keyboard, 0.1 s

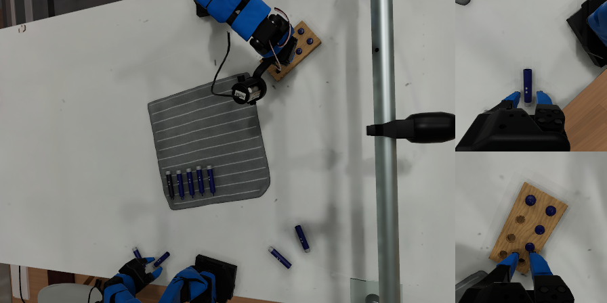R -100 619 145, 0 100 0, 92 0 -38, 14. L -416 631 -331, 0 100 0, 69 0 -73, 23. Camera 665, -34 94 -7, 94 34 0

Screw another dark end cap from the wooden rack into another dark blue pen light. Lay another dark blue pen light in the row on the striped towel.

-
